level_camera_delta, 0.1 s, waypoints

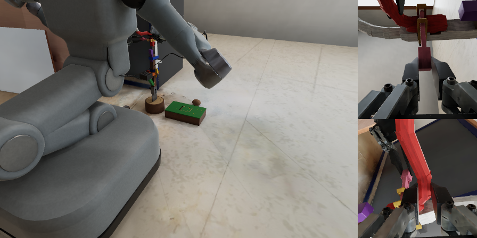R -165 261 1252, -70 13 71, 19 -92 36, 16. L -223 299 1297, 97 1 24, 0 100 -3, 15. Camera 755, 0 56 83, 100 0 0

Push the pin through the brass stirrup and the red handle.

R500500500500500500484 L511499493500500500485
